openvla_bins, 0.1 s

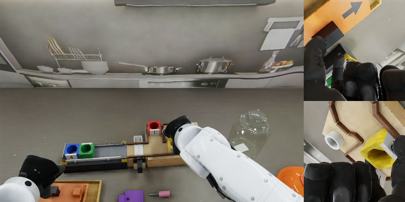R 82 141 739, -1 74 68, 12 67 -73, 40, tips -26 -124 179, -27 -183 179, -13 -137 112, 2 -131 102, 13 -132 90. L -281 233 617, -1 69 72, -5 -72 69, 31, tips -1 130 183, -3 176 182, 2 139 117, 13 138 107, 27 128 86. Camera 682, 1 -73 -68

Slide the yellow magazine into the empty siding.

128 128 128 128 128 128 0 128 128 128 128 128 128 128 128 128 128 128 128 128 128 128 128 128 128 128 128 128 93 128 128 128 128 128 128 128 128 128 128 128 128 128 128 128
